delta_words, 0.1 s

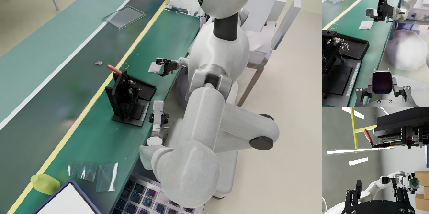R 5 738 782, -62 -43 -66, -13 88 -46, 57. L -6 779 508, 6 41 91, 100 -2 -6, 37. Camera 1249, 0 82 57, 100 0 0

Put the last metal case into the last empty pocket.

R right 2 down 2 near 1 tipaway 0 open 1 L right 10 down 59 near 99 tipnear 8 ccw 13 tipright 1 close 11
